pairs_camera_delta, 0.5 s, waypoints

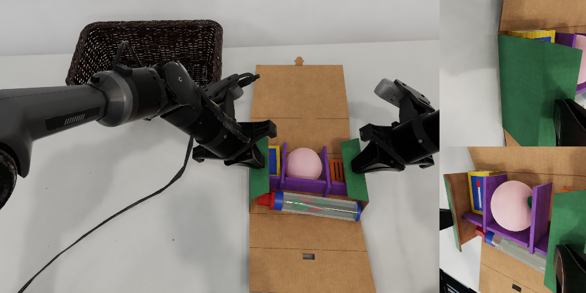R 229 29 606, -53 41 75, 85 31 43, 0. L 62 22 613, 61 41 68, 79 -28 -54, 0. Camera 625, -5 -50 -86

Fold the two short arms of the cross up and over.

R: position x=-3 y=+0 z=-37 rotation rx=+4.6 ry=+1.0 rz=-8.4 | L: position x=+2 y=-15 z=-19 rotation rx=+4.4 ry=+2.8 rz=+7.8
